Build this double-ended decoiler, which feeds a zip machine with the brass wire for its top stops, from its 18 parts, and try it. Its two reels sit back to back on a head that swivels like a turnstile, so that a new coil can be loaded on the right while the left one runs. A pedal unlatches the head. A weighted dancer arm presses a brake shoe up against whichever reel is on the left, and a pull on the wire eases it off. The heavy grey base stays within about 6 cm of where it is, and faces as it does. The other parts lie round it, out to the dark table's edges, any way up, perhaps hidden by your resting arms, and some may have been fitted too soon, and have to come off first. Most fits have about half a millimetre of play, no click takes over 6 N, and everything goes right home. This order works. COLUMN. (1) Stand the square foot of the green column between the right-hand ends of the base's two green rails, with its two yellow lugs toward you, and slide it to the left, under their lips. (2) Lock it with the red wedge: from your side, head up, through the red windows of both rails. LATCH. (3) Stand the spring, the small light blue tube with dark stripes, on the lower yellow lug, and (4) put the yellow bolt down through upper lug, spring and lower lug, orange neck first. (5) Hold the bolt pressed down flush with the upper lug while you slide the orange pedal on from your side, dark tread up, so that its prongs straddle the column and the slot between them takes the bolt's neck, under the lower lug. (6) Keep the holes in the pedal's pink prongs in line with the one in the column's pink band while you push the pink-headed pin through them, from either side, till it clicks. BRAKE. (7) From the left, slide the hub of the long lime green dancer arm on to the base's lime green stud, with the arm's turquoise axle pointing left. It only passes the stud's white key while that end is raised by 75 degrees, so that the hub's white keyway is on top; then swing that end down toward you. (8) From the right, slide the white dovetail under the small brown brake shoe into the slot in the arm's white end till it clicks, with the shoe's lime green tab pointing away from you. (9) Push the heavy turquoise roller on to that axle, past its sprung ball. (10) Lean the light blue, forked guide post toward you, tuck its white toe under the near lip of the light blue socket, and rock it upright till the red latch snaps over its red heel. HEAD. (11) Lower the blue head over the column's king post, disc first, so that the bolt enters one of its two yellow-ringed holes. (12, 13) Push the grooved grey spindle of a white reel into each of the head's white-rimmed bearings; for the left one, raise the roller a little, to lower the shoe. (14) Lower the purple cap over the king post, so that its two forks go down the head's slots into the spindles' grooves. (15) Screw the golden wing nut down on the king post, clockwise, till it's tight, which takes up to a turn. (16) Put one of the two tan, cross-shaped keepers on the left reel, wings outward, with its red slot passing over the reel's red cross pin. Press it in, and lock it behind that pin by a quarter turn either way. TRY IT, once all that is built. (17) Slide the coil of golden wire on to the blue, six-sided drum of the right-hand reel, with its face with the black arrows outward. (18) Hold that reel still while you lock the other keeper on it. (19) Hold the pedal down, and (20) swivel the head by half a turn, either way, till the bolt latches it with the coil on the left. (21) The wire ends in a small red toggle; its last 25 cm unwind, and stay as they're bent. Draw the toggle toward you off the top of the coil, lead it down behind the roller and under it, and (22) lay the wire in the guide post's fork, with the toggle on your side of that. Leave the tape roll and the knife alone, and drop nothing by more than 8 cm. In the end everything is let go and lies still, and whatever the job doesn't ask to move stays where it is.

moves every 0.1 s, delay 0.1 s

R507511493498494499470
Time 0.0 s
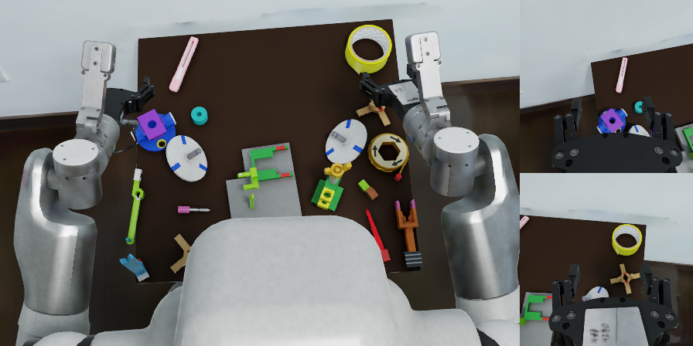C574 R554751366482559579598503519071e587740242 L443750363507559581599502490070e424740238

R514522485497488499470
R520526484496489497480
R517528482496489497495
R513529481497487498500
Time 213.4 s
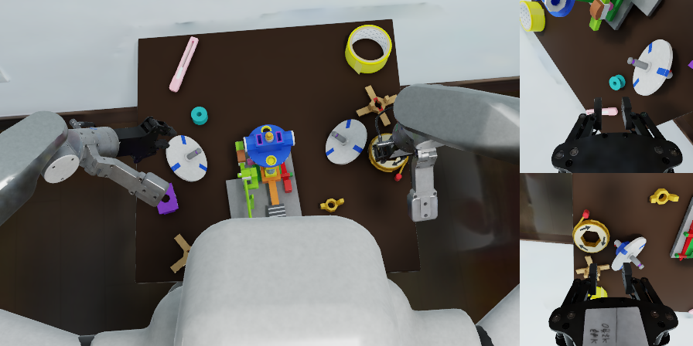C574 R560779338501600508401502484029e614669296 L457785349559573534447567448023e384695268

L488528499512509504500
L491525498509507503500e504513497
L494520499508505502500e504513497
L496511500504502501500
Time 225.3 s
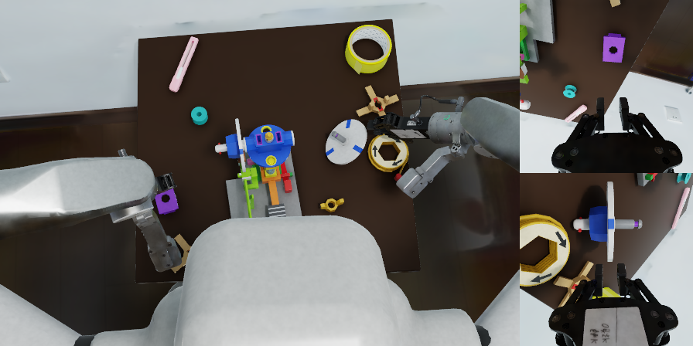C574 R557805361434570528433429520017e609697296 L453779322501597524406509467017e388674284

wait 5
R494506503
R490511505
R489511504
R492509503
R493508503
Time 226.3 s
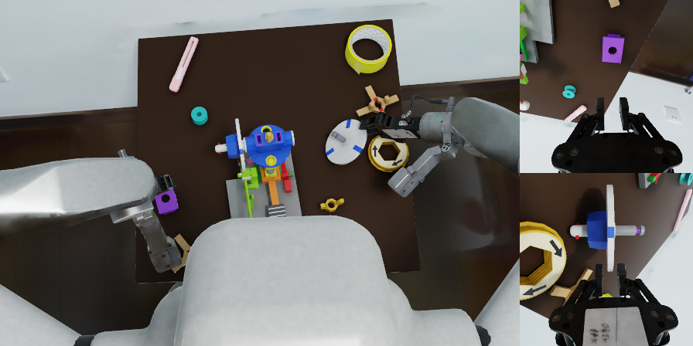C574 R553808363434570527433429521017e606699297 L453779322501597524406509467017e388674283

R494507503
R495506503
R496505502
R496505502
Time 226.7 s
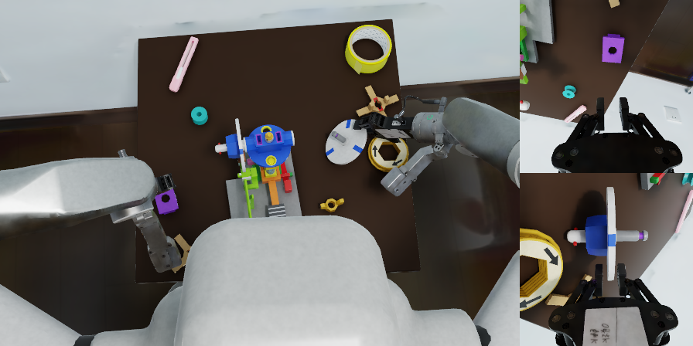C574 R551811364434570528433429521017e603702298 L453779322501597524406509467017e388674283

R496505503
R497504502
R498502500500500500484
R500501500500501500484
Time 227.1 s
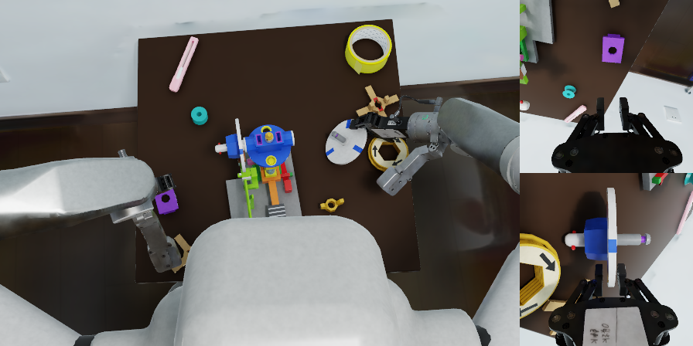C574 R550813364434570528433429520009e601703299 L453779322501597524406509467017e388674283

R500500500500501500492
R500500499500500500495
R501500500500500500495
R501500500500500500495
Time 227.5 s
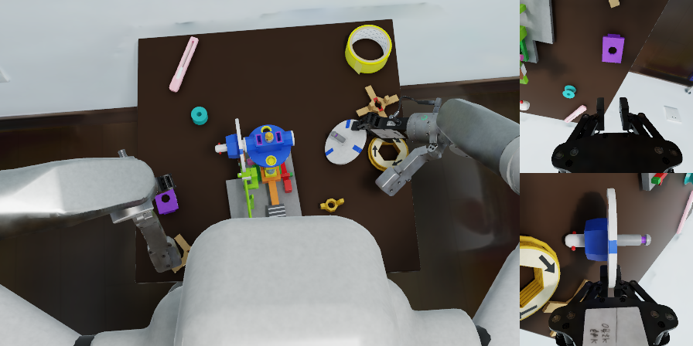C574 R549813365434570528433429521006e602702299 L453779322501597524406509467017e388674283

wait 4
R496487499502498495495
R491474498504497490495
R485467498506496487495
R481467498507495485495
R479468496506494484495
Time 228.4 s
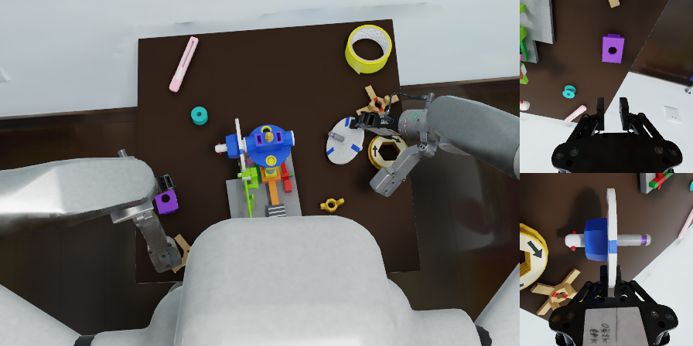C574 R547805363446579530421441514006e608693298 L453779322501597524406509467017e388674283

R480468497506493484495
R480469498506493484495
R481470498505494483495
R479469497505493483495
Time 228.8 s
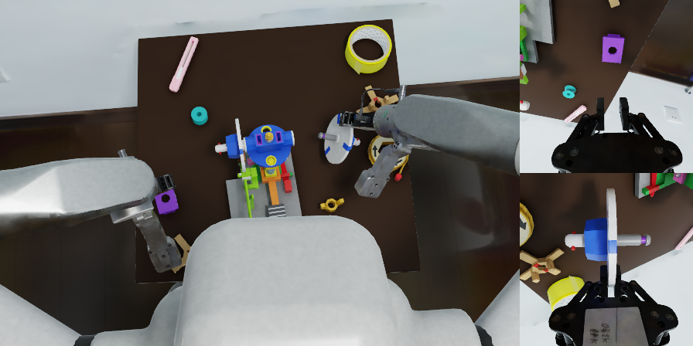C574 R541794361465588533407462503006e609684300 L453779322501597524406509467017e388674283

R479469497505492484495
R479470497504492483495
R480471497503492483495e474477522
R482480499502495490495e478483517
